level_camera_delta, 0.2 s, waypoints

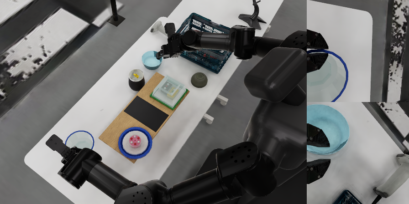R 46 1280 1054, -28 88 39, 95 20 25, 25. L -371 1206 444, -39 81 43, 62 -12 78, 8. Camera 1332, 0 86 51, 100 0 0

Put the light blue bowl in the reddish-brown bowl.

R499513503500500499497 L500500500500500500492
